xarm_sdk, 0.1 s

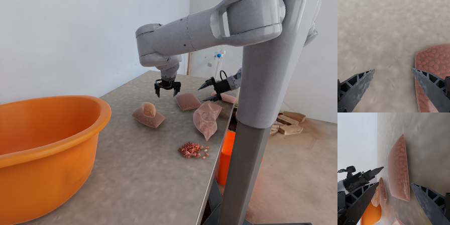R 352 -169 57, 69 58 -44, -34 -29 -90, 69. L 498 -32 44, 35 -24 -90, -58 -82 -1, 83. Camera -205 701 486, 60 -64 -47, -73 -68 0
right.set_servo_cartesian([352.0, -168.8, 57.3, -116.3, -0.2, -49.8])
right.set_gripper_position(706)
left.set_servo_cartesian([497.6, -31.7, 44.0, -179.7, -25.2, -35.5])
left.set_gripper_position(850)

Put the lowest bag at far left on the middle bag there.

right.set_servo_cartesian([360.7, -160.8, 40.6, -116.0, 0.0, -49.7])
right.set_gripper_position(696)
left.set_servo_cartesian([492.2, -33.4, 21.4, -179.8, -24.9, -35.5])
